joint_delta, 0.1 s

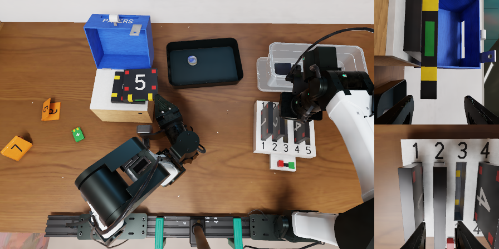R joints 1 90 74 -64 1 5, 314 -253 155, 18 -2 -98, -10 -100 0, 24. L joints -48 112 31 77 -75 -94, 349 117 149, 88 47 1, -2 2 100, 44. Camera 62 33 786, 32 0 -95, 1 -100 0

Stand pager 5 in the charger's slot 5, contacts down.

R500500500500500500499 L501517494508504501501
